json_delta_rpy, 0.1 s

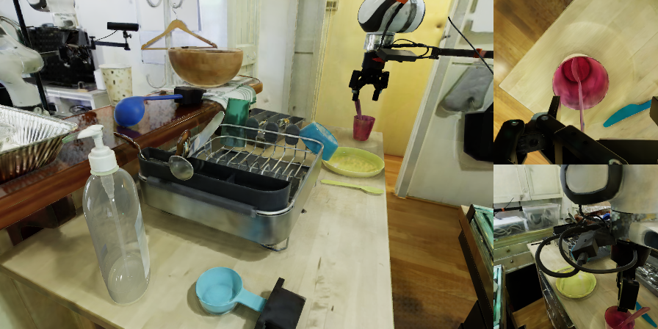R 417 -488 149, 1 6 -100, 70 72 5, 84. Camera 392 585 378, 37 -81 -45, -91 -42 2

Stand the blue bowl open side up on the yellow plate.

{"arm": {"position": {"x": 4.0, "y": 8.6, "z": -0.5}, "rotation": {"roll": 1.4, "pitch": 0.4, "yaw": -1.5}}}
